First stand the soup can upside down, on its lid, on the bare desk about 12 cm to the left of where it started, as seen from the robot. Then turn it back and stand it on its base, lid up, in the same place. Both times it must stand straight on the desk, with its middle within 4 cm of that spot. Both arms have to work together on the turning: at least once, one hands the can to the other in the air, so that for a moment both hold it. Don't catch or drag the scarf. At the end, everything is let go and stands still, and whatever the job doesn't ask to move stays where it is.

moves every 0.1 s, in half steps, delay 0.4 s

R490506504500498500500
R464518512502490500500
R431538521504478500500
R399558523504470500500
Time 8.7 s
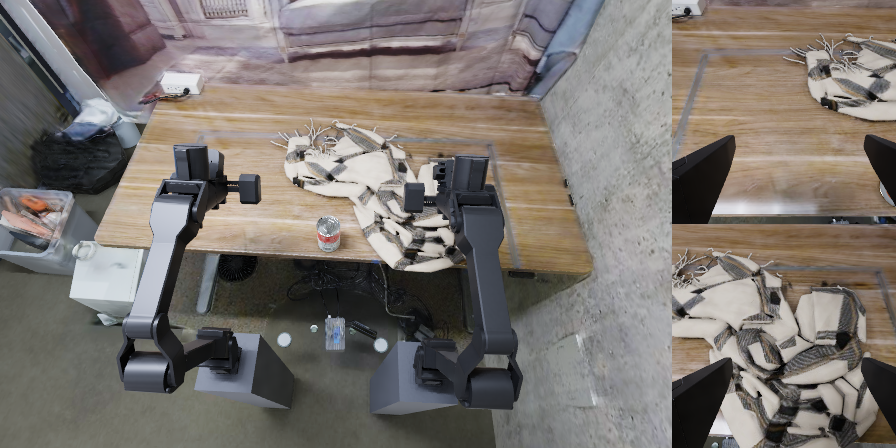C560 R560668368500566575600501499086 L438664373505564577600498495086

R374570514504462502500
R358578498506458502500
R351584481506456502500
R356582464506458504500
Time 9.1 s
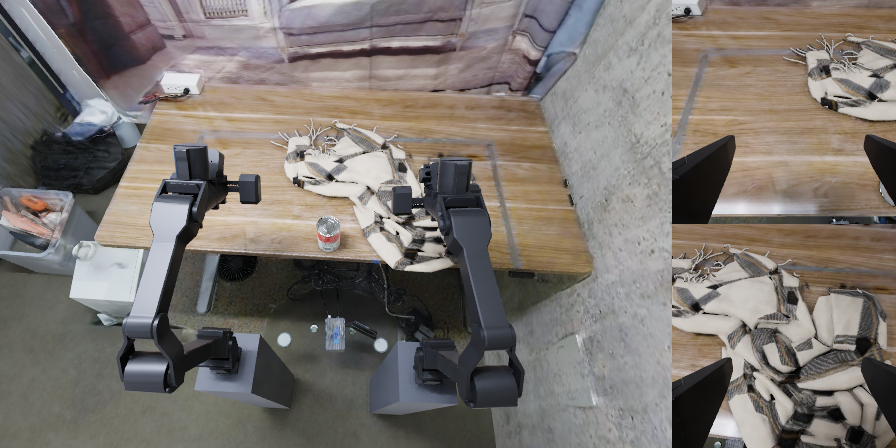C560 R548676371491565576599500512086 L438664373505564577600498495086

R372574450504462504500
R393564445504466504500
R422548449504472502500
R455528468502484502500
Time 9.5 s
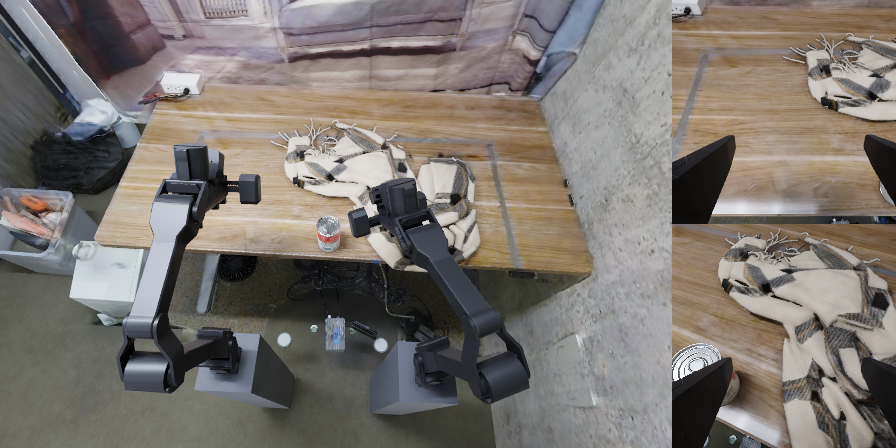C560 R519692368468562572591500541086 L438664373505564576600498495086

R481510487500494502500
hold
hold
hold
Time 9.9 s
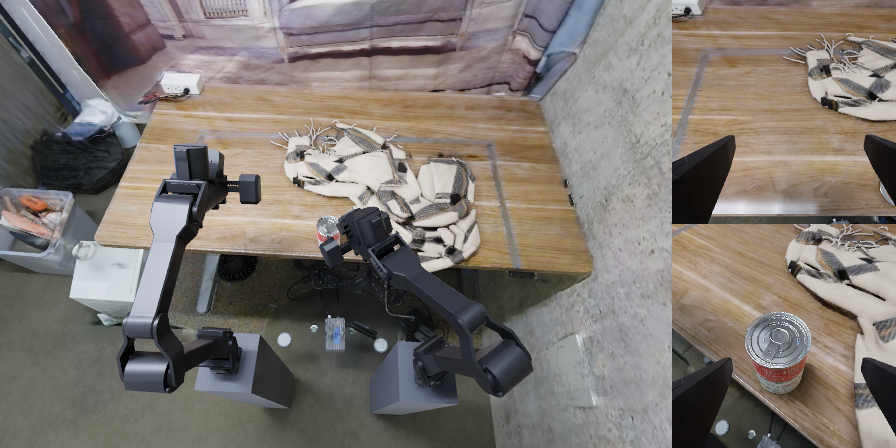C560 R503703359454560566582501557086 L438664373505564576600498495086

hold
R496510504
R492518508
R488524511
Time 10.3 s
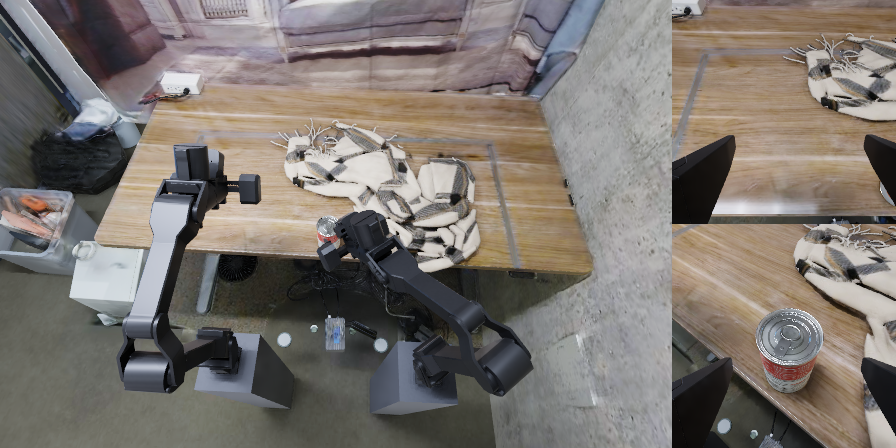C560 R502703359454559566582501557086 L438664373505564576600498495086

R489522513502498500500
R489522513504498502500
R489522513
R489522515
R489518515
